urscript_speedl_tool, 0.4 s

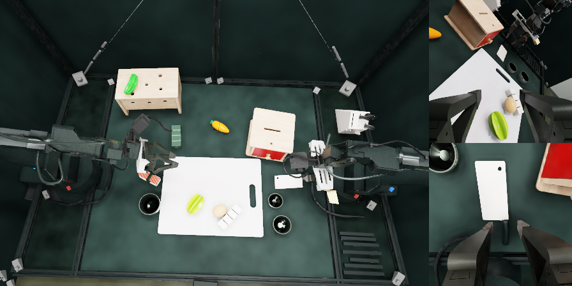R 311 790 223, -24 97 1, -3 -1 100, 34. L -115 688 230, 92 39 -2, 27 -66 -70, 49. Camera 860, 1 92 38, 100 -1 0

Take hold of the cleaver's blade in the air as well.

speedl(in_tool([-0.033, 0.001, 0.025, 0.01, -0.03, -0.06]), a=5) # right
rq_move(98) # right
speedl(in_tool([0.000, 0.000, 0.000, 0.00, 0.00, 0.00]), a=5) # left
rq_move(33) # left
